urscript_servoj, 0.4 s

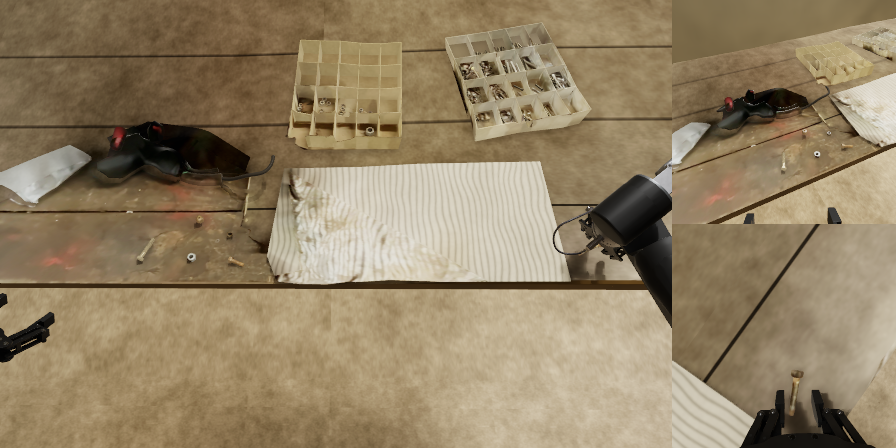R joints 62 53 -64 -71 139 17 -77, 541 -438 40, 25 -28 -93, -82 -58 -5, 25. L joints 27 40 -57 -120 -18 56 -67, 363 426 200, 75 -31 -58, -37 -93 1, 70. Camera 156 -7 858, 46 2 -89, 1 -100 -2
servoj([1.0822, 0.9331, -1.1214, -1.2453, 2.4241, 0.2978, -1.3523]) # right
rq_move(163) # right
servoj([0.4682, 0.7062, -0.9925, -2.0980, -0.3063, 0.9812, -1.1607]) # left
rq_move(0) # left

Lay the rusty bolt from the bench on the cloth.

servoj([1.0614, 0.9176, -1.1310, -1.2186, 2.4043, 0.2912, -1.3152]) # right
rq_move(161) # right
